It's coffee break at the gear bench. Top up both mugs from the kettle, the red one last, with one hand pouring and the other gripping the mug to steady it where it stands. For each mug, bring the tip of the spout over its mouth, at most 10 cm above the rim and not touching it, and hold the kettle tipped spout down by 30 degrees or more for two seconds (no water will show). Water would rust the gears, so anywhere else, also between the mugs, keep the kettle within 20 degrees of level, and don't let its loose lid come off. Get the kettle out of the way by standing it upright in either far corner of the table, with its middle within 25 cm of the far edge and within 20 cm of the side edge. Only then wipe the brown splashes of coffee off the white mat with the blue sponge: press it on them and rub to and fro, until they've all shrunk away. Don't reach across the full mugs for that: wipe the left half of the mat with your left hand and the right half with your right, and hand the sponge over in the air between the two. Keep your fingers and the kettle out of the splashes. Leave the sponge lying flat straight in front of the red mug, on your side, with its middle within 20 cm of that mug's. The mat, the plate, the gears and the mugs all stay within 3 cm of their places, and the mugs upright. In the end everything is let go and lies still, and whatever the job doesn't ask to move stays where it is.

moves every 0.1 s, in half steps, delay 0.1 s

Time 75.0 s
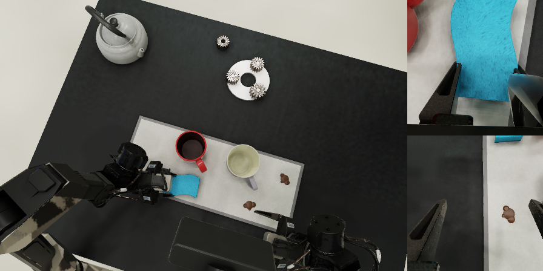C578 R533670225429567522530500595090 L484699253572569491488500401052

L511504497
L475506499
L449504505
L442504507
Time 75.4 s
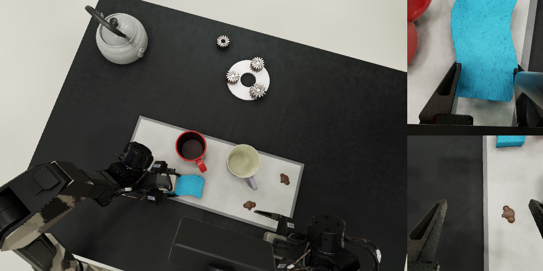C578 R533670225429567522530500595090 L485699253572568489486499401052

L480504502
L520504498
L544502493
L553504488
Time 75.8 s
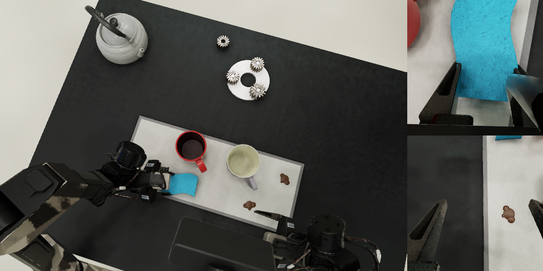C578 R533670225429567522530500595090 L483699254571570491488499401052

L513506494
L475506499
L447506505
L440504508
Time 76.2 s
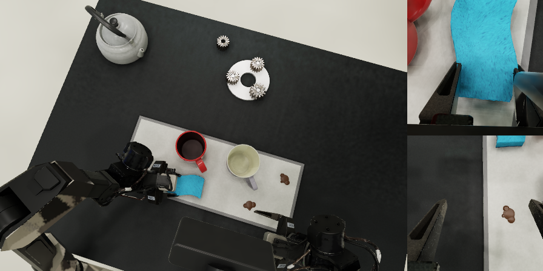C578 R533670225429567522530500595090 L485699253572568489486499401052

L480504502
L520504496
L525492494
L513482494
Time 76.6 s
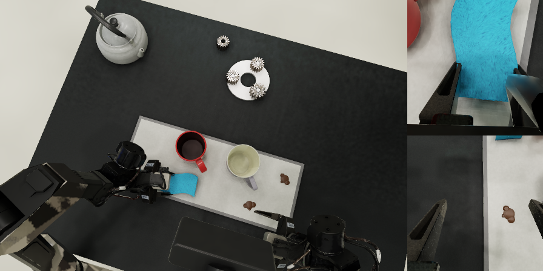C578 R533670225429567522530500595090 L482699254571570491489499401052

R490502501500500500511 L507466489500502500490
R480502502500500500511 L512448484501504498490
R461504503500500500506 L523444464503508495490
R449510503 L529448450503512495490
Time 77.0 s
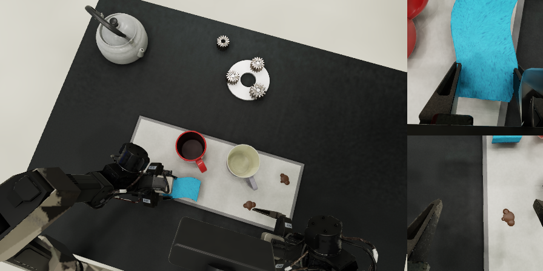C578 R530670225429567523531499595100 L484694250570570489486498401052

R446512502 L531456443501514496490
R442512503 L529460443501512496490
R443512505 L528462448501512496490
R457510503 L520472463501510496490
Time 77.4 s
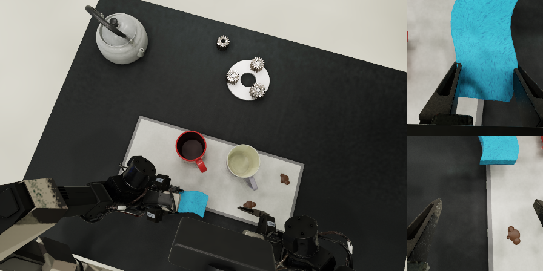C578 R520671226429567523531500595100 L490687240570569484478499402052

R464506505 L515478473499506496490
R464504507 L512482478499504498490
R462504505 L512482478
R468506505 L509484483501504498490
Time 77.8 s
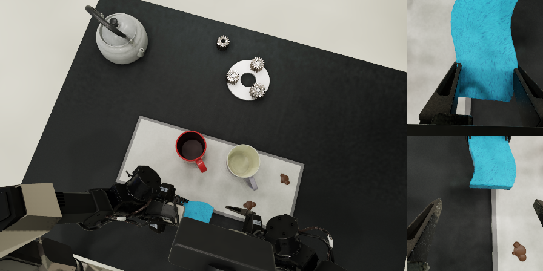C578 R514672226429567522530500595100 L492683235571568481474499403052

R476504503 L508486485
R480504504 L507490489499504498490
R481502506 L507490489
R481502506 L506492492
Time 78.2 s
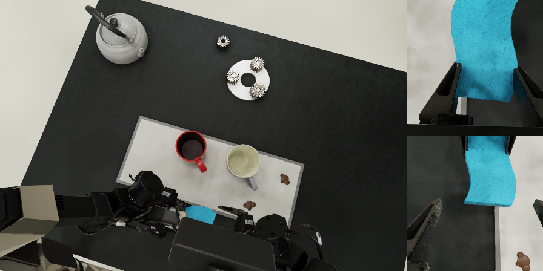C578 R509673227429567522530500596100 L494681232571568479472500404052

R481502506 L505492490
R484502503 L504492493500502500490
R490502503 L503494495
R495500504 L502496499
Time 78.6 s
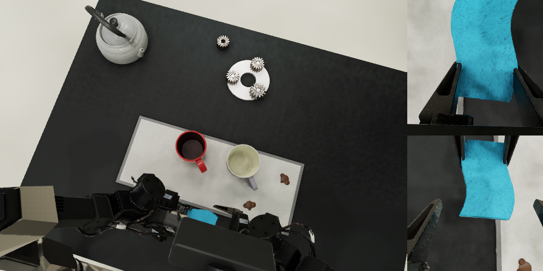C578 R507673227429567522529500596100 L495681230571567478471499404052

R497500503
R497500503
hold
hold
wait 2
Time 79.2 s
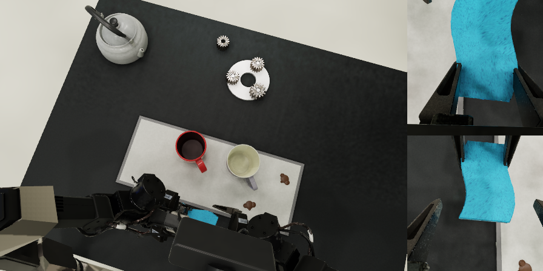C578 R506673227429567522530500596100 L495680230571567478471500404052

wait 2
R495510506500500500484
R490520507500500500484
R490526507499500498490
R491524505
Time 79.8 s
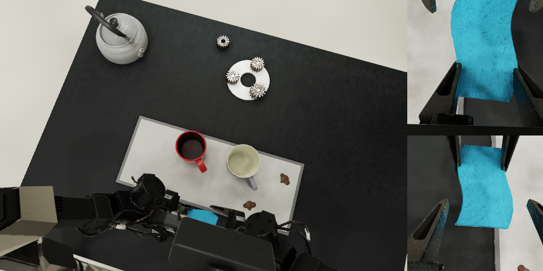C578 R505674229429567523530500595085 L495680230571567478471500404052

R494522502
R494520502
R496520501498500499500
R496520499
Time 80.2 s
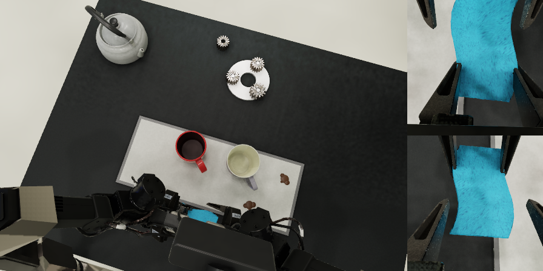C578 R503677230429567523531499595084 L495680230571567478471500404052

R498518499
R499512498497500497460
R501508498498500499460
R501504498499500498460
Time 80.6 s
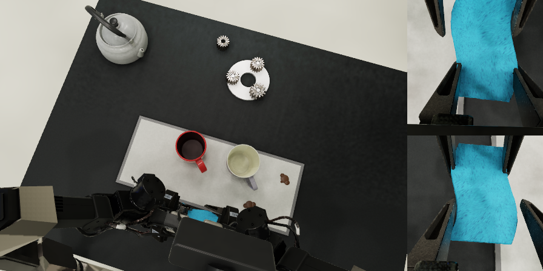C578 R502679230430567523531500595062 L495680230571567478471500404052

R501504498499500498460
R502504499500500500460
R504504499499500498460
hold
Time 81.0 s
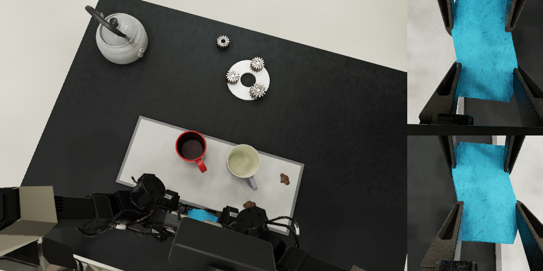C578 R502679230430568523531500595052 L495680230571567478471500404052

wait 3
L500500500500500500535
L500500500500500500535
L500500500500500500528
L500500500500500500508
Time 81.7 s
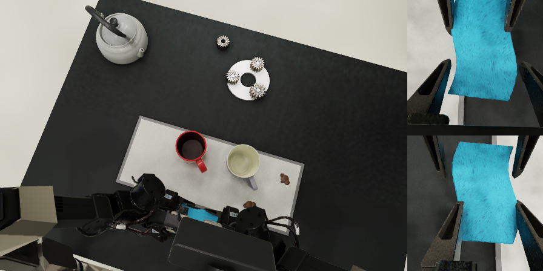C578 R502680230430568523531500595052 L495680230571567478471500404080

hold
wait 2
L490490503
L481482506
R520506502501502502490 L463464515499498498500
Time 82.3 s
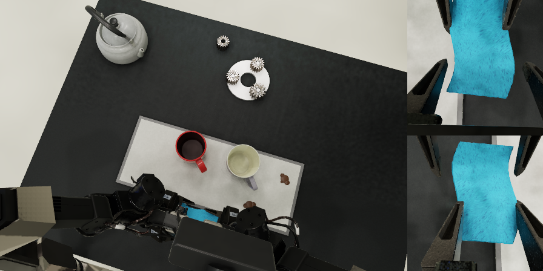C578 R502680230430568523531500595052 L494679230570568478470499405084

R542514506501504502490 L450454521501494498500
R555518509500506500490 L443446526503492497500
R540508509500506500490 L460458518503494497500
R544510508502508501490 L462466520501490498500
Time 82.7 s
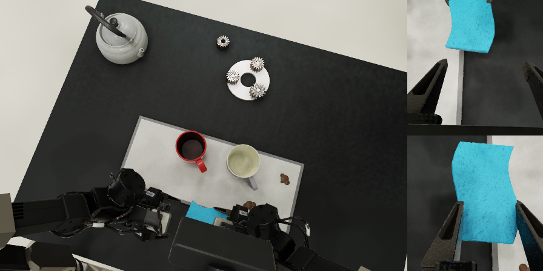C578 R509683231431568523533501594052 L485672232571567479472499404084

R555516509502508501490 L456470520500488500500
R570522510500508500490 L446468522502484499500
R573520514502510501490 L445464525503480497500
R573520514502510499490 L442466524504480499500
